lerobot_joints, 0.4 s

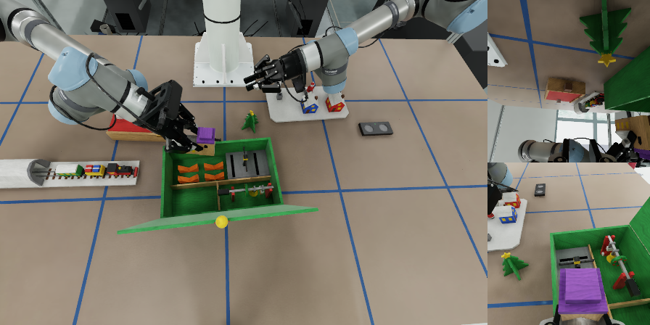R joints 42 -59 88 -36 128 -1, 494 -74 181, 5 64 -76, 100 -9 0, 45. L joints -18 -104 -97 -184 -96 -193, 296 78 193, 16 -92 -36, 98 19 -5, 26. Camera 804 7 707, -41 7 -91, 6 100 5
{"right_j1.pos": 42.2, "right_j2.pos": -58.5, "right_j3.pos": 88.2, "right_j4.pos": -36.4, "right_j5.pos": 127.8, "right_j6.pos": -0.9, "right_grip.pos": 51, "left_j1.pos": -18.2, "left_j2.pos": -103.6, "left_j3.pos": -97.0, "left_j4.pos": -184.2, "left_j5.pos": -96.5, "left_j6.pos": -193.3, "left_grip.pos": 30}

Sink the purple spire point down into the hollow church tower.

{"right_j1.pos": 44.0, "right_j2.pos": -56.2, "right_j3.pos": 82.3, "right_j4.pos": -33.0, "right_j5.pos": 129.1, "right_j6.pos": -0.6, "right_grip.pos": 5, "left_j1.pos": -16.8, "left_j2.pos": -101.4, "left_j3.pos": -99.1, "left_j4.pos": -178.6, "left_j5.pos": -94.0, "left_j6.pos": -193.5, "left_grip.pos": 30}
